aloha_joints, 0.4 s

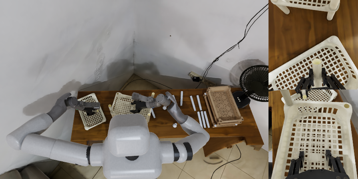R joints 25 43 -31 -124 16 56 57, 326 -9 190, 11 73 -67, 99 -15 0, 48. L joints 41 109 -15 -111 -39 8 -47, 339 275 92, 6 -41 -91, -100 1 -8, 17. Camera -84 2 1246, 46 -3 -89, -3 -100 1
[0.717, 1.909, -0.269, -1.929, -0.684, 0.144, -0.829, 0.23, 0.431, 0.743, -0.536, -2.170, 0.278, 0.982, 0.999, 0.67]

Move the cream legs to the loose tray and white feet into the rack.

[0.920, 2.100, -0.334, -1.876, -0.602, 0.108, -0.802, 0.00, 0.431, 0.743, -0.536, -2.170, 0.278, 0.982, 0.999, 0.66]
